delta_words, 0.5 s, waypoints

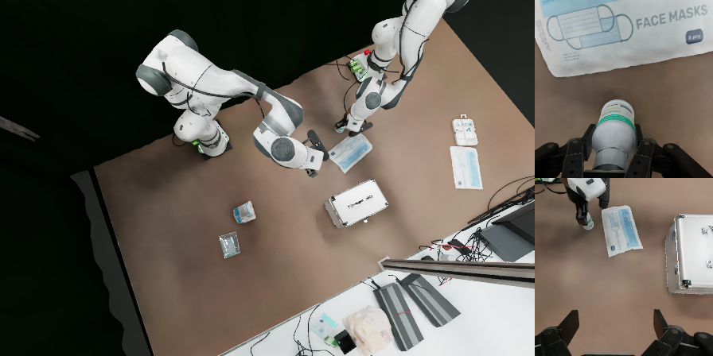R 166 976 319, 36 91 19, 46 0 -89, 87. L 409 1262 626, -8 98 16, -88 0 -47, 49. Camera 1340, 0 97 25, 100 0 0

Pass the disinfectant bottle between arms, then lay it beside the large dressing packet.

R right 0 open 1 L left 8 down 30 near 9 tipnear 1 close 40
